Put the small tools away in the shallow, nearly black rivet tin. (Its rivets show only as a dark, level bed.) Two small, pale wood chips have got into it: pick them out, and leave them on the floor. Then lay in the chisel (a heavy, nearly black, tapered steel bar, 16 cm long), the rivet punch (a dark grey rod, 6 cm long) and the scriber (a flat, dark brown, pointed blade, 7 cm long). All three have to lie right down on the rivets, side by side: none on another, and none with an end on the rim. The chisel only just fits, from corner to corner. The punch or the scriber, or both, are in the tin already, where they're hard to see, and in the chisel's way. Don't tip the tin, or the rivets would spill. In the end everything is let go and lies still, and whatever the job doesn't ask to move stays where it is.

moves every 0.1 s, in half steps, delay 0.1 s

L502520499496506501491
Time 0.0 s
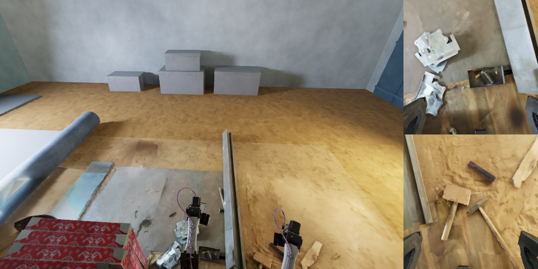C532 R627802417512589543596501471090 L497803459515588545595499470090

L504540499494512502491
L508564497489520506494
L511574496489528506500
L515584499490534508481
L515598501488540508481
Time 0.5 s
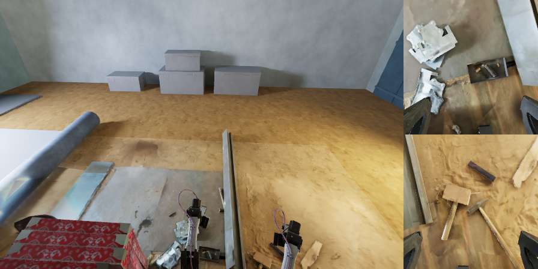C532 R627802417512589543596501471090 L497813458516591538593499462077

L518620503487548511480
L522636503485554513490
L524646503484558516476
L523646505487560517481
L520646508490560520481
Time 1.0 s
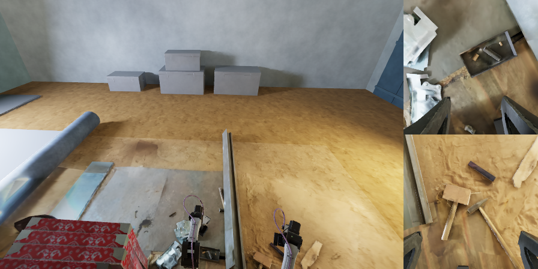C532 R627802417512589543596501471090 L500841456517597519578498438040

L514648510492560521490
L512640511495558523494
L508634512497554522500
L506614513501548521500
L504602511502542520500
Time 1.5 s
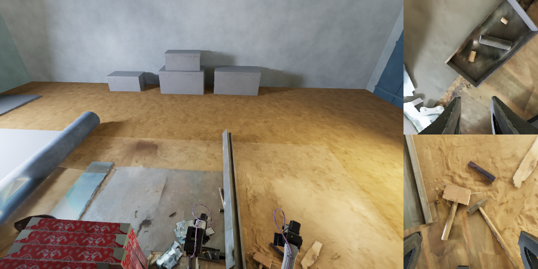C532 R627802417512589543596501471090 L503870455508600504553499415026

L501584510503532516500
L499574509502522512500
L496548506503514508500
L496524501501508504500
L497508497499506503500
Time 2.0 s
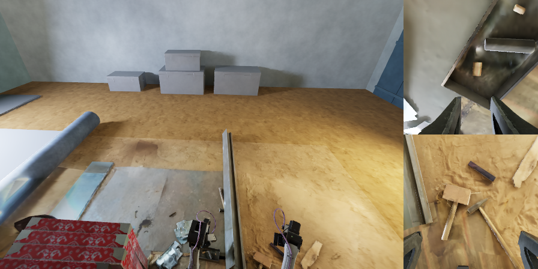C532 R627802417512589543596501471090 L504885457502600505538503408026

L497504492
L496504487495504504500
L496504487495502504500
L496504487494502502500
L496504487494502502500
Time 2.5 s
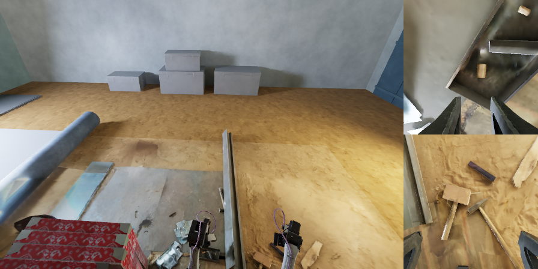C532 R627802417512589543596501471090 L504885458502600506537505407026

L496504487494500502500
L496504489
L497504491
L500502494
hold
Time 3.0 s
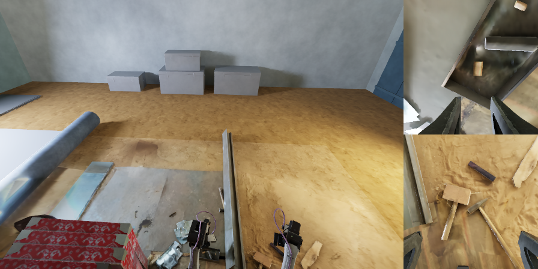C532 R627802417512589543596501471090 L503886456501600504536503407026

hold
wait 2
L501524502498502501500
L500544500496504501500
L501544502
L503540508500504500500
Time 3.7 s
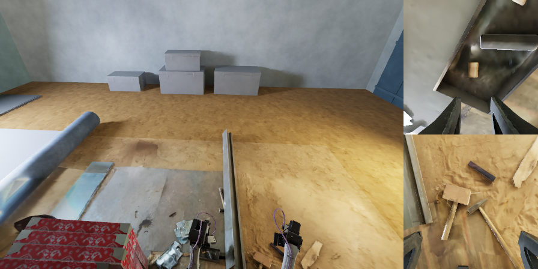C532 R627802417512589543596501471090 L503890454500600500536500407026

L505530515504506499500
L506530517506506498500
L506526517506506498500
L504520518506504498500
L503518516506504498500
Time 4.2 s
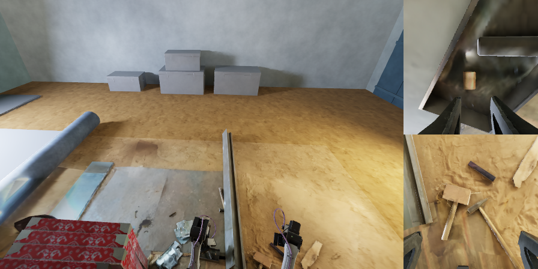C532 R627802417512589543596501471090 L503897454500600498535498406026

L502518514506504498500
L502518514506504498500
L502518514506502498500
L502514512
L501508510
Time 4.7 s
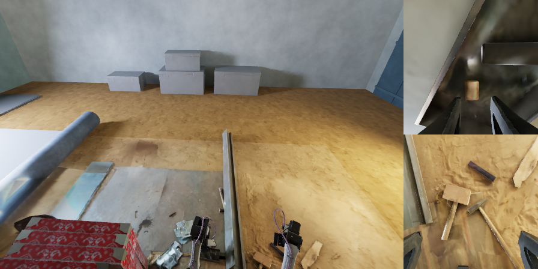C532 R627802417512589543596501471090 L503900455500600498534498406026

L501504510
L501502508
L501502508
L500502506
L499502504
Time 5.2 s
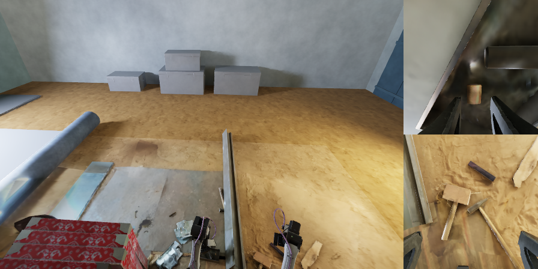C532 R627802417512589543596501471090 L503901455500600499534500406026

hold
hold
hold
L500506500
L500510500
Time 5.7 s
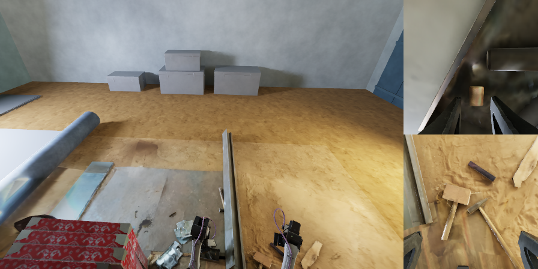C532 R627802417512589543596501471090 L503901456500600500533500406026

L500514500
L501514502
L501510502
L501504504
L501504504
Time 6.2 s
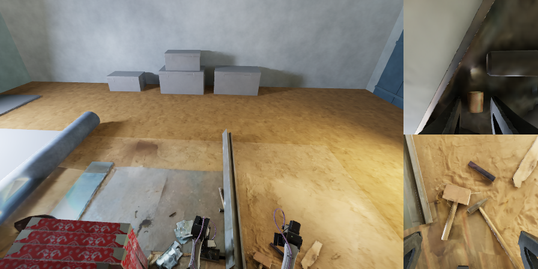C532 R627802417512589543596501471090 L503904455500600500533500406026

L501504504
L501504504500500500495
L501504504500500500495
L501504504502500499493
L499504504502500499493
L499502504502500499493
L499502504502500499493
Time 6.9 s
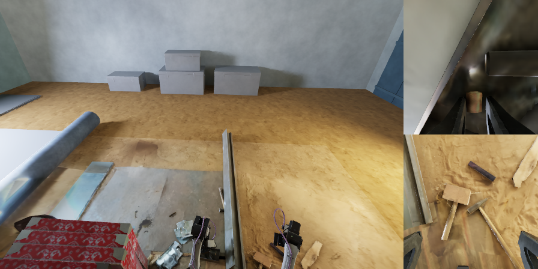C532 R627802417512589543596501471090 L503904455500600499533499406017

L501504504502500499493
L501504504502500499495
L501502504503500501495
L501502504503500501495
L499502504503500501495
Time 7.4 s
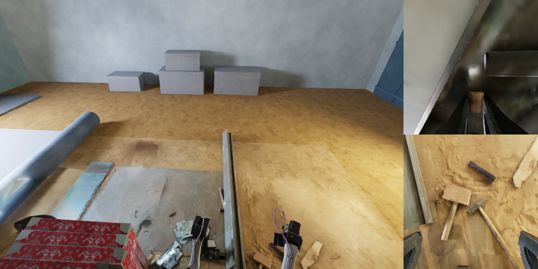C532 R627802417512589543596501471090 L503904455501600499533499406012

L499502504503500501506
L499504504
L499502504
L499502504
L499502504
L499502504
L499502503
L499504503
L499484503
L499466503
L499448504503492501500
L499428504502484499500
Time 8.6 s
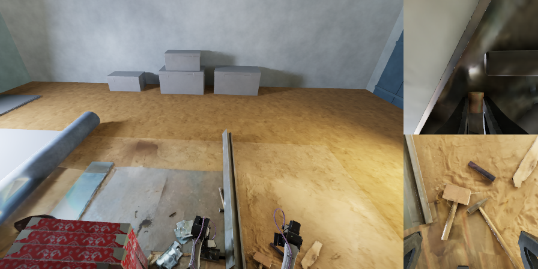C532 R627802417512589543596501471090 L503903455500600499533499406012

L506420513502470499500
L511422515502458499500
L521442533499448498500
L530458545499444498500
L538470557499442498500
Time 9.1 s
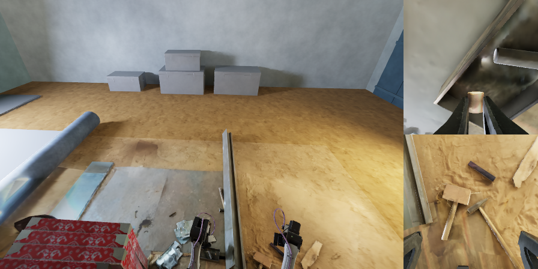C532 R627802417512589543596501471090 L505893459499600502549502413012

L540486556497440499500
L535500543494440500500
L530506539494440500500
L521520527494440500500
L516532518496438499500
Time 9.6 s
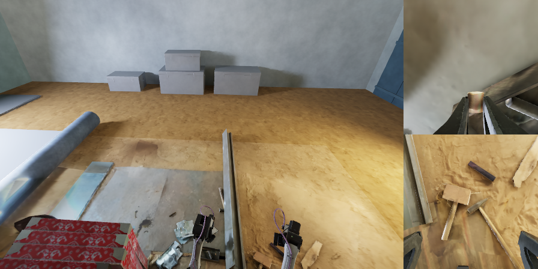C532 R627802417512589543596501471090 L512894472499600503574503433012

L510546505496440499500
L508552506499442498500
L510544511503458497500
L510534518507474496500
L510514518507484496500
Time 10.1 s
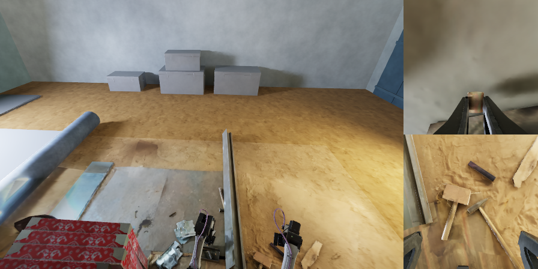C532 R627802417512589543596501471090 L512905471497600498591502458012

L509502516505490496500
L508498512503494497500
L508498510503494497500
L509498510503496497500
L508498510503496497500
L508498510503496497500
L508498510503496497500
L508498510503496497514
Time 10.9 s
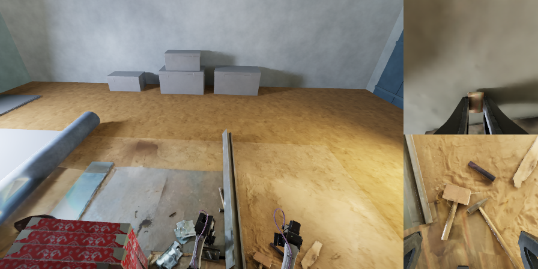C532 R627802417512589543596501471090 L513906471497600499592502461012

L509498510503496497513
L509498510503496497509
L511498507503496495500
L511498507501496496500
L510498505501496496500
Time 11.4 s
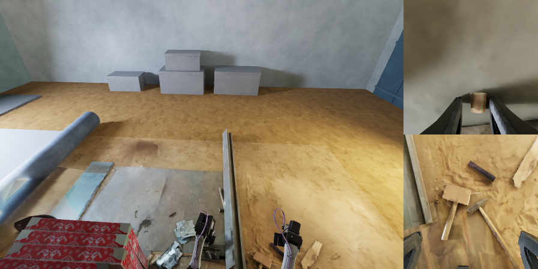C532 R627802417512589543596501471090 L512906472496600500592504461024

L510478505501496496500
L511458507503498495500
L515432501503498495500
L519408494
L531396473503486497500
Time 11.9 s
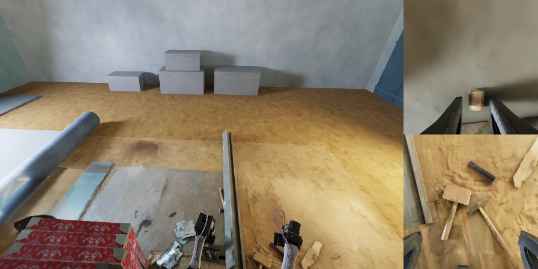C532 R627802417512589543596501471090 L513904472497600500593503462024

L540404449501474497500
L545434420496462499495
L544460405494452500495
L543480408496446499500
L542488417498444501500
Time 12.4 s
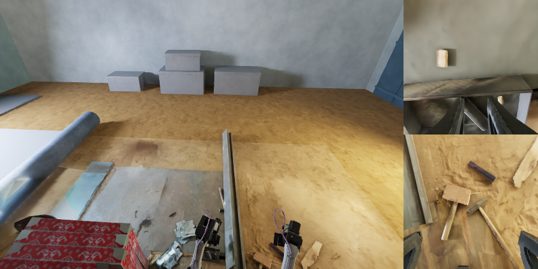C532 R627802417512589543596501471090 L522893461497600501597503476020

L532506451504452499500
L523522480507462496500
L510516499507474496500
L501508504504482499500
L498500501502490499500
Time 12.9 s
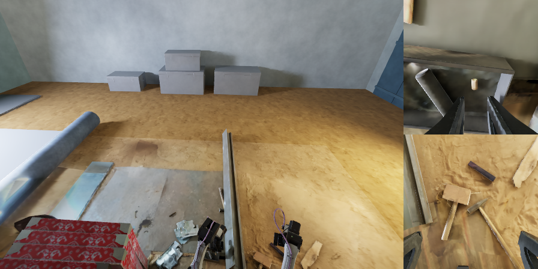C532 R627802417512589543596501471090 L528897452498600500600502497020

L495496497500494500500
L494496496
L494496494
L494494494
L494494494
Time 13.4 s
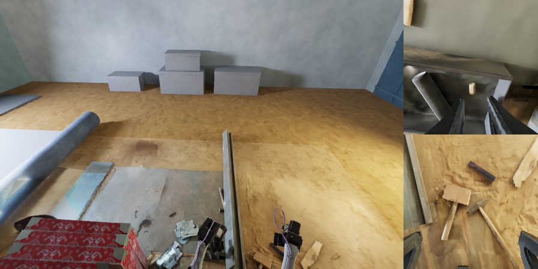C532 R627802417512589543596501471090 L529897453498600502600502500020

L494494494
L497494497
L498494501
L501494502
L501494504
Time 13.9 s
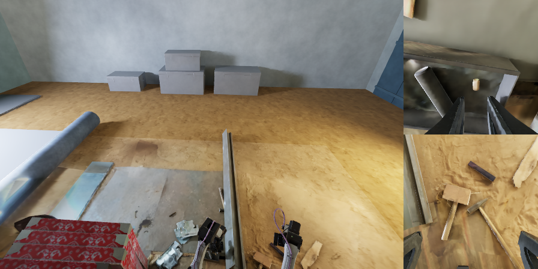C532 R627802417512589543596501471090 L528898451497600500600503500020

L502494506
L502494506
L501496504
hold
hold
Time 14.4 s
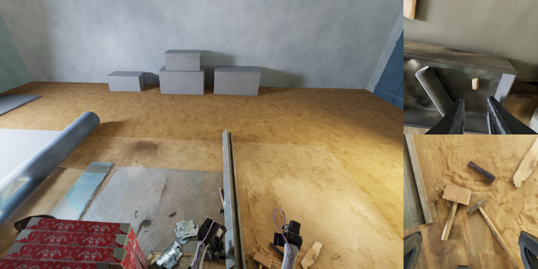C532 R627802417512589543596501471090 L528897452498600500600502500020

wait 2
L500512500
L500520500500502500500
L500524500
L499530498
L497534497
L496540493
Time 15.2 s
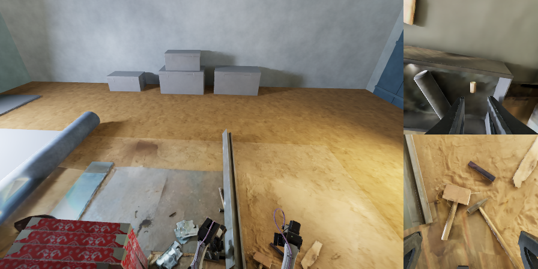C532 R627802417512589543596501471090 L528897453499600502600501500020

L495538491
L495538491
L496538493
L496534493
L496528493
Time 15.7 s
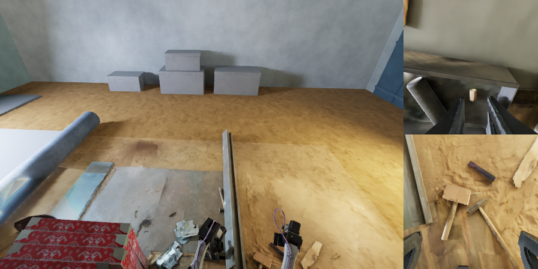C532 R627802417512589543596501471090 L528900453499600502600501500020

L496524493
L495522491
L495522491497502503495
L493522492497502503495
L493520492497502503493
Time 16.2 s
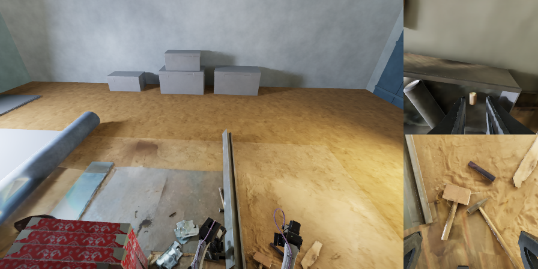C532 R627802417512589543596501471090 L528902453498600502600502500017

L496512495499502503493
L499504498500502500494
L501500502500502500495
L500500500500502500495
L500500500500500500495
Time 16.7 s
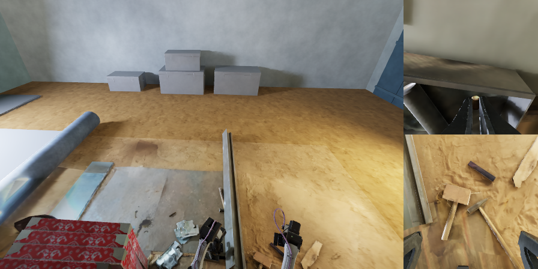C532 R627802417512589543596501471090 L528904452498600500600502500006

L500500500500500500495
L500500500500500500495
L500500500500500500506
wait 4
L500482500
L500464500
L500446500
L503428503500498500500
L504420518502496499500
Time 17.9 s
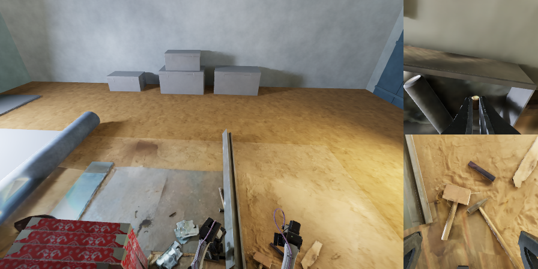C532 R627802417512589543596501471090 L527901451497600499600503499006

L502420527502492499500
L499440553502490499500
L490460573502490499500
L488480586502490499500
L484500585498492501500
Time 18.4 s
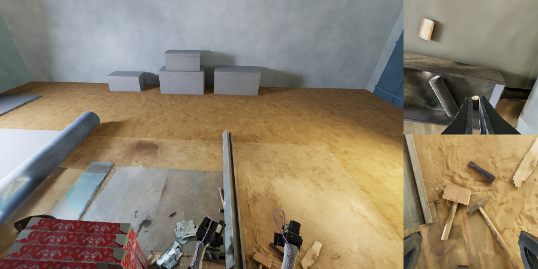C532 R627802417512589543596501471090 L527891461498600502600501505006

L485530556495494504500
L489546535495494504500
L494558515496496501500
L502562512500496500500
L506550517504496499500
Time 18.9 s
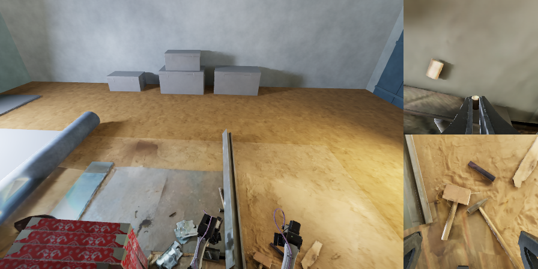C532 R627802417512589543596501471090 L524900469496600498599504509006

L507538521508496497500
L507518521508496497500
L507506521508496497500
L506498517506496498500
L504498513
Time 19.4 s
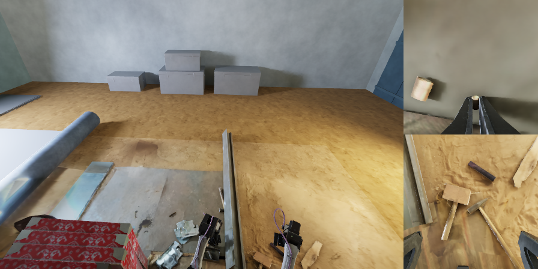C532 R627802417512589543596501471090 L525906469497600499600503509006

L504498511
L503498509
L503498509
L503498508
L502498506
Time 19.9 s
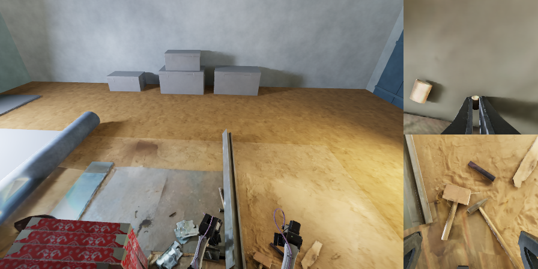C532 R627802417512589543596501471090 L525906470497600500599503511006

hold
hold
hold
hold
L498500501500502500526
L498500501500502500526
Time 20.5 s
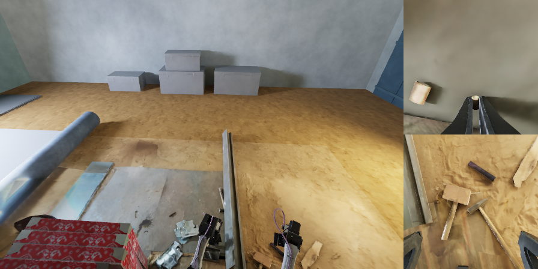C532 R627802417512589543596501471090 L525906471498600500599502511010

L498500501500502500516
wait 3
L500482500
L500462500
L497436492
L496412489
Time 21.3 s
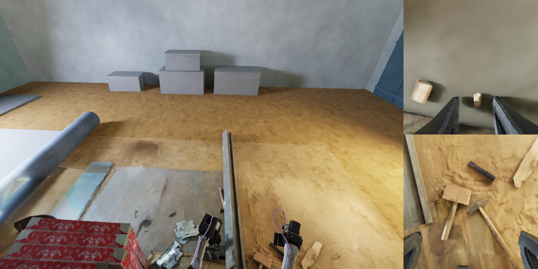C532 R627802417512589543596501471090 L525906470497600499599503511030

L492400471504494499500
L484406444502488499500
L473438412498482501500
L472464397496478501500
L475486399498476501500
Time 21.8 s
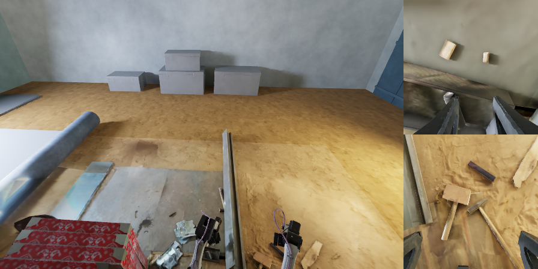C532 R627802417512589543596501471090 L521892463497600500599503516030

L484498413502476499500
L495516447508480497500
L503534476509484497500
L510524499511490494500
L512514504509494497500
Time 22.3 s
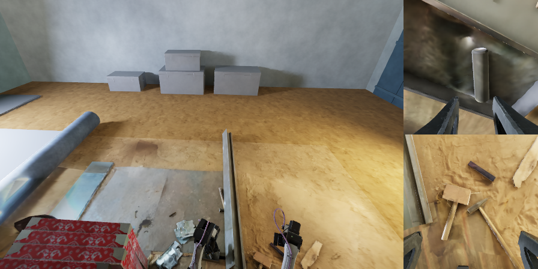C532 R627802417512589543596501471090 L517895448496600497596505527030

L508506497506496498500
L506504494
L503504489
L500502487
L500502487
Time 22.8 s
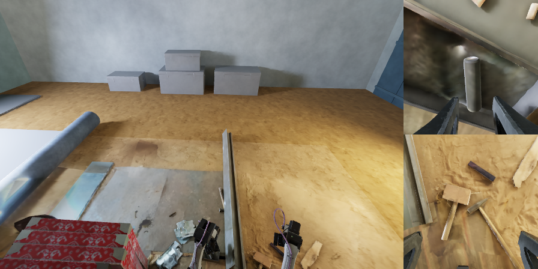C532 R627802417512589543596501471090 L518896450498600501596502529030

L499500492
hold
hold
hold
hold
